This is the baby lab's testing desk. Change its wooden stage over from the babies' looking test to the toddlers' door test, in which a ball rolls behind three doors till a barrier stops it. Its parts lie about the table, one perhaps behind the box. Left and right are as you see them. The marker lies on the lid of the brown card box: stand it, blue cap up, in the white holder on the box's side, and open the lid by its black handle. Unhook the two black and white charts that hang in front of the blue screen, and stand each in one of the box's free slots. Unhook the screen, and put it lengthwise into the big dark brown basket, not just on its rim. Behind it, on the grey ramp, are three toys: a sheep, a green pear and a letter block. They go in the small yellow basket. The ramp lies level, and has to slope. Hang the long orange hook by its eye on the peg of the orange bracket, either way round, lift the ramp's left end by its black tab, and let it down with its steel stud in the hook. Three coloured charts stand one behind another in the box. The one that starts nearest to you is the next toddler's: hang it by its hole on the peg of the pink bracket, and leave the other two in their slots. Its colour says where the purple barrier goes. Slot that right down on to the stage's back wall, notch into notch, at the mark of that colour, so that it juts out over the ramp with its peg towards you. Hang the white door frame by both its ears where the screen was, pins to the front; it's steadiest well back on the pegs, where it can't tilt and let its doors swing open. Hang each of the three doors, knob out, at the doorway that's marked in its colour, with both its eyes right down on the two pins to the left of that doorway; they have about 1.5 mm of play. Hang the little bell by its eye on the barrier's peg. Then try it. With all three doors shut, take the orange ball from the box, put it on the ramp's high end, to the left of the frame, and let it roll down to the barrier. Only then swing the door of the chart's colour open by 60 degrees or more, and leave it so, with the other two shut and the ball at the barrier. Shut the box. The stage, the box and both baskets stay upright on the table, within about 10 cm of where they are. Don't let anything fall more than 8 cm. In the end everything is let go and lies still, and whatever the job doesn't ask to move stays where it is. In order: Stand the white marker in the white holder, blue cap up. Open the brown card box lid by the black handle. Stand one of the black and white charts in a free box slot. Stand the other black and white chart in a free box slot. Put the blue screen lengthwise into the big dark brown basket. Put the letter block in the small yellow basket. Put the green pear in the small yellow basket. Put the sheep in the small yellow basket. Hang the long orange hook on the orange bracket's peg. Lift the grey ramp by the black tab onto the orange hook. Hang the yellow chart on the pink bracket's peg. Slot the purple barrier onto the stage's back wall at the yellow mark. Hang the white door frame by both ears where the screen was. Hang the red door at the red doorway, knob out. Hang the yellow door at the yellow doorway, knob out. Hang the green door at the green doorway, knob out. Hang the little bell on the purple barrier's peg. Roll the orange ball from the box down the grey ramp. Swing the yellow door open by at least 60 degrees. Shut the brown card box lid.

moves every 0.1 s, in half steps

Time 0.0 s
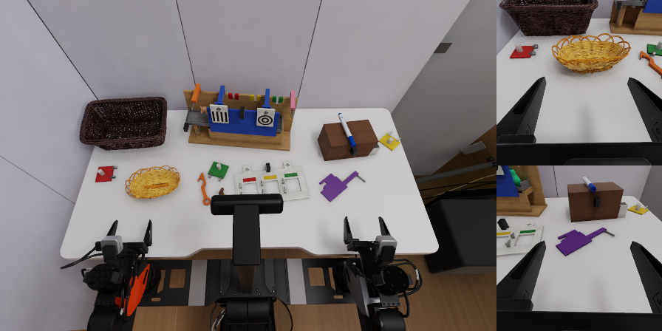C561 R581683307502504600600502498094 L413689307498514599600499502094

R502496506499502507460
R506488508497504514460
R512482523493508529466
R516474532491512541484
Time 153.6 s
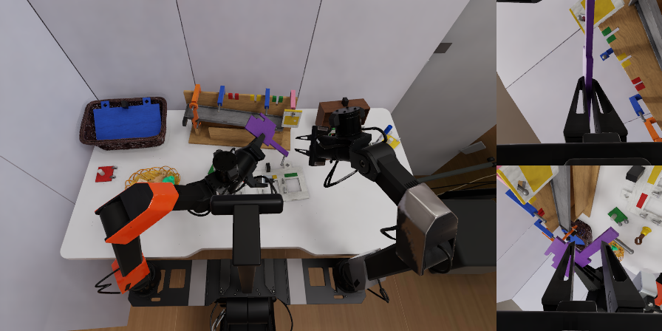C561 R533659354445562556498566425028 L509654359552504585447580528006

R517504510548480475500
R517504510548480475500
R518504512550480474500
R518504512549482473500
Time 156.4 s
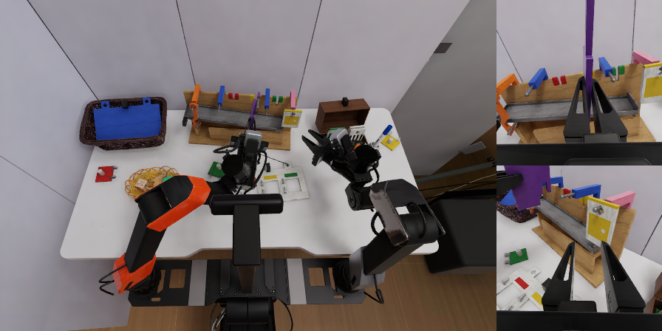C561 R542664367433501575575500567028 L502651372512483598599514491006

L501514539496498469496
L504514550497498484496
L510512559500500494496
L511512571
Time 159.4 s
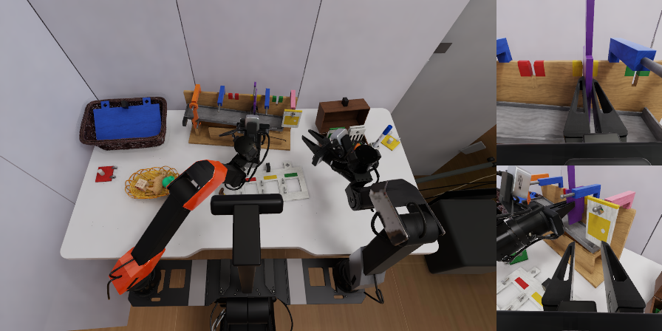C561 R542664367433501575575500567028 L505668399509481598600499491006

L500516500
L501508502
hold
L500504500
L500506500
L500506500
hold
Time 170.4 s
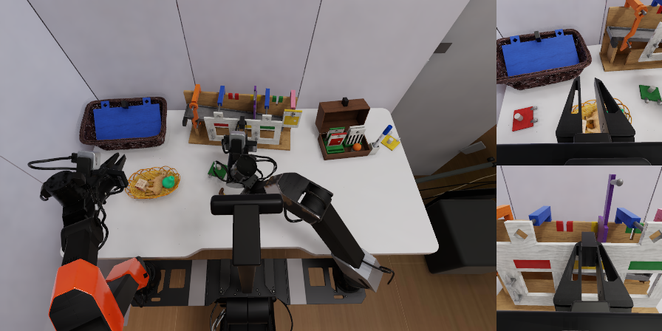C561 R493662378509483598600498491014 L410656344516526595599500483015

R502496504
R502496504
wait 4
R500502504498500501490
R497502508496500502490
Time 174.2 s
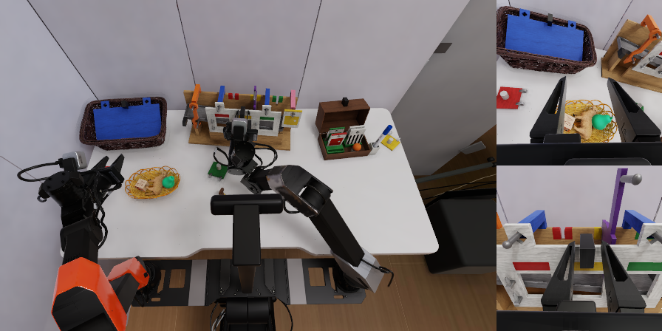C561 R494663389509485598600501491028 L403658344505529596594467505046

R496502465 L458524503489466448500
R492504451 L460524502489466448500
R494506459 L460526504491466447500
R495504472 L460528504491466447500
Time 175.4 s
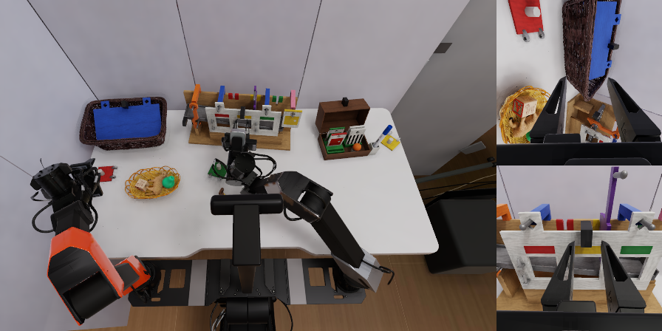C561 R493664380509485598600500491028 L383673345481552583488414550046

L468538507492462451500
L467540505492462451500
L470540506492462451500
L468540507492460449500
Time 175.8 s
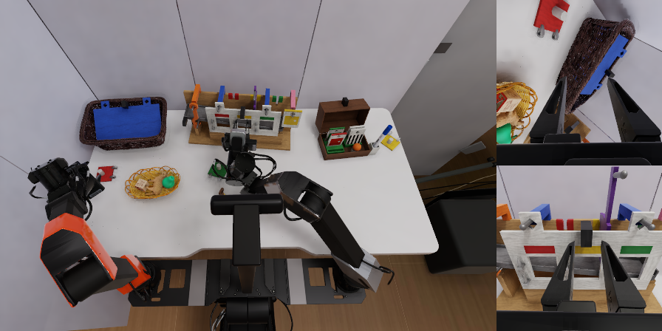C561 R493664380509485598600500491028 L377680346479561576446428543046

L471538508492458451500
L471540508490458452500
L473540509492460451500
L473540509492460451500
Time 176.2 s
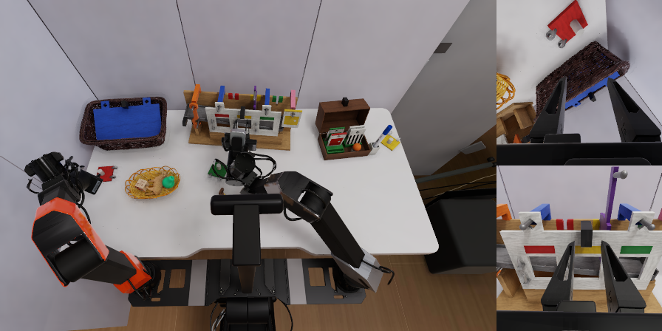C561 R493664380509485598600500491028 L372686347480571567414454524046

L475542508492460451500
L475542508492460451500
L477540508494464455500
L481538506494468459500
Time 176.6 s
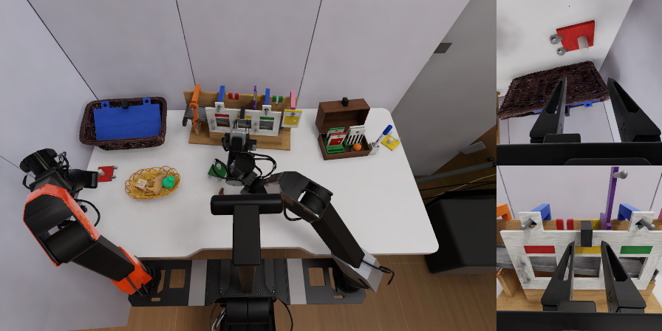C561 R493664380509485598600500491028 L368692348487578561401484499046

L488542512495480472500
L493544518496490484500
L495540519497496493500
L498536516
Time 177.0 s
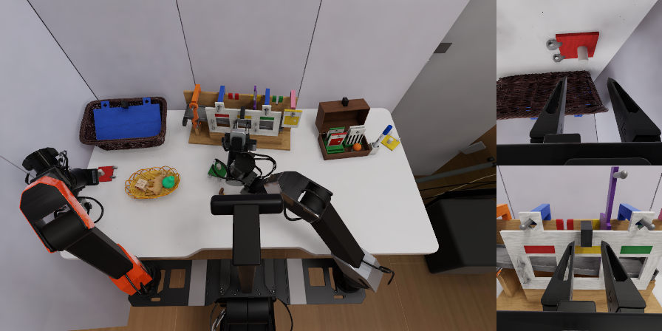C561 R493664380509485598600500491028 L367697351490580559401493492046

L499524507
L500516500
L499508498
L499508498
L499508498
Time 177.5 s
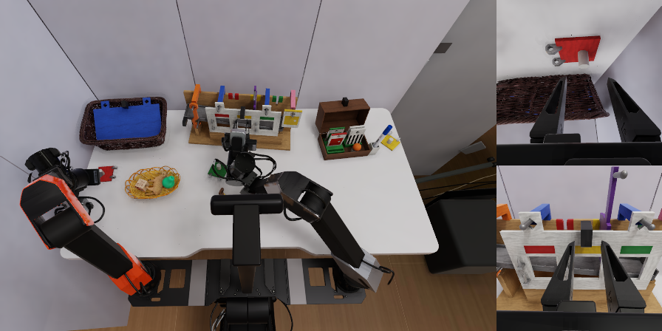C561 R493664380509485598600500491028 L367699352490580559401494492046

L499508498
L499506498
L500502500
hold
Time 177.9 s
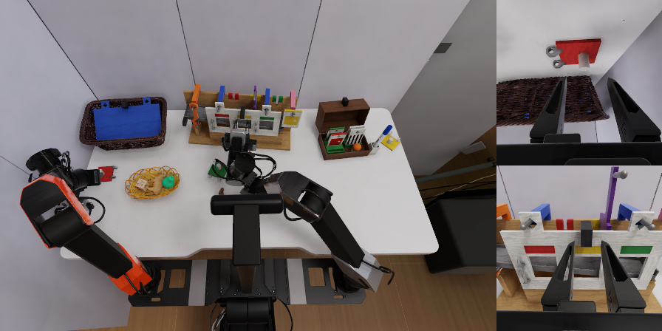C561 R493664380509485598600500491028 L367700352491581558400494492046

hold
L499504507497500497491
L499510513491500495491
L498522525486502493494
L497532534483504490500
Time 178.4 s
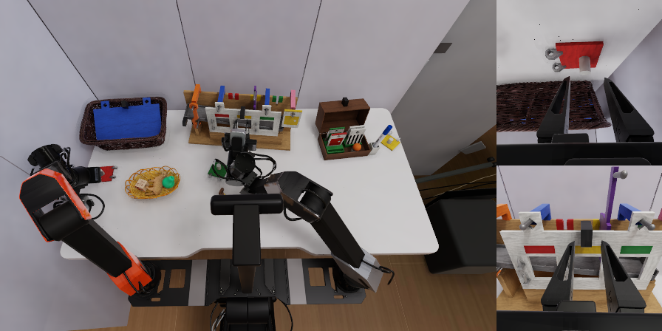C561 R493664380509485598600500491028 L366702355494585553400497492037

L498538531486502493500
L498540525492500497500
L501532517
L499524513
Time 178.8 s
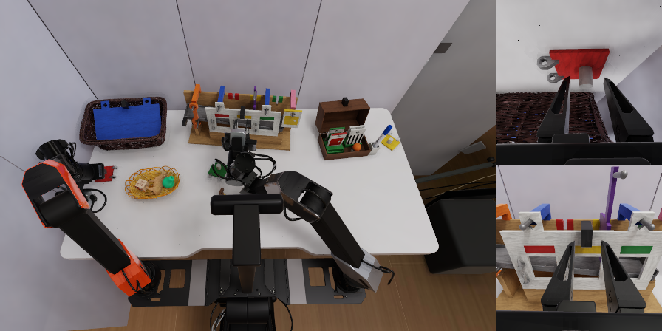C561 R493664380509485598600500491028 L366709359496587549400499493037

L502514506
L503506501
L503500501500502500464
L501500502500502500464
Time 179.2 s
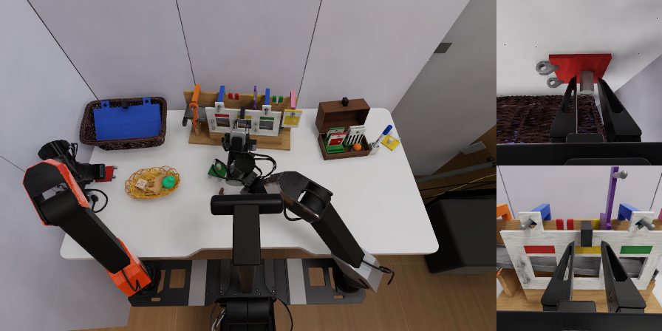C561 R493664380509485598600500491028 L366710360496587549400500493018

L501500502500500500478
L501500502500500500487
L502500499500502500487
L502500499500500500487
L498488501503500501490
L498478501
L498464501
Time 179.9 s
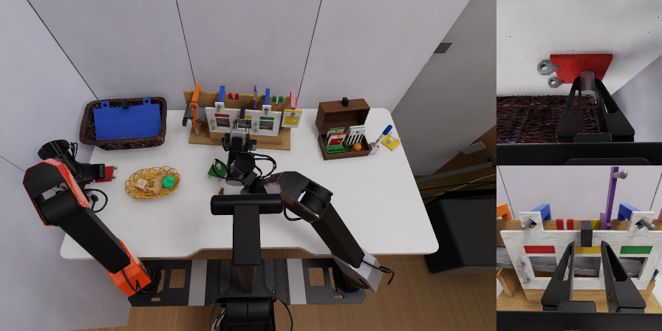C561 R493664380509485598600500491028 L366709359497588548400500493014

L496452502
L494454502
L496466502
L496480500
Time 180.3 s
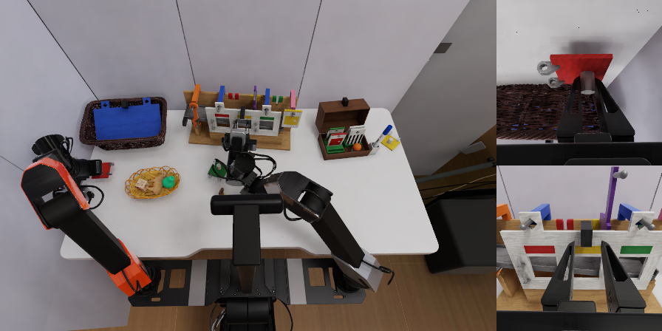C561 R493664380509485598600500491028 L366703360496587548400500493014

L497488499
L497490499
L497492499
L498492501
L498492501
L498492501
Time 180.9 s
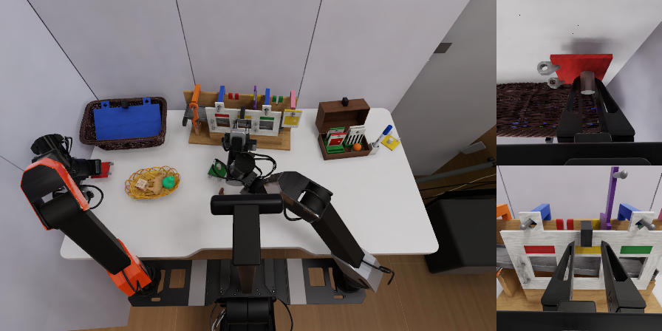C561 R493664380509485598600500491028 L366702360496587549400499493014

L498496501
hold
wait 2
R508496492498498501500 L507494497500504504490
R513494486496494500500 L516488496498510510490
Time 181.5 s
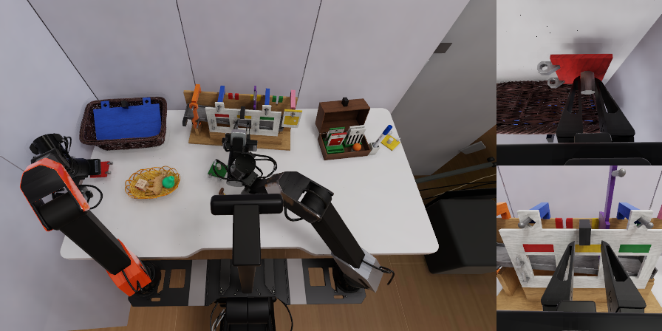C561 R494664380508486599600500492028 L366701360495587549400497495014

R542484471488492498500 L528468490497520519490
R568476460484490498500 L538454488498528527490
R603464452484488498500 L552440489500538535490
R627460451484488498500 L561432489502546540490
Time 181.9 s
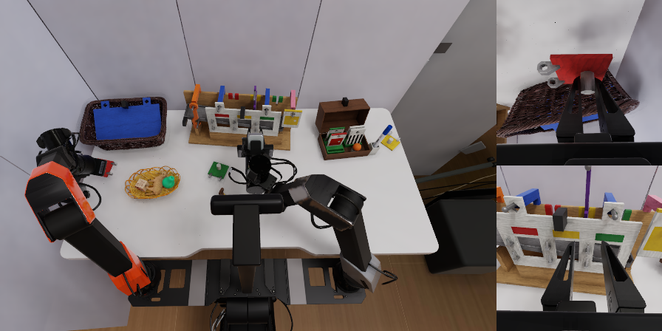C561 R506664372499499600600496501028 L374693358489586549404477518014

R645462454484490498500 L566436496504548540490
R647462453485490500500 L565442499504548540490
R649464452486490502500 L565452505504550540490
R646466451486490504500 L564458508505552537490
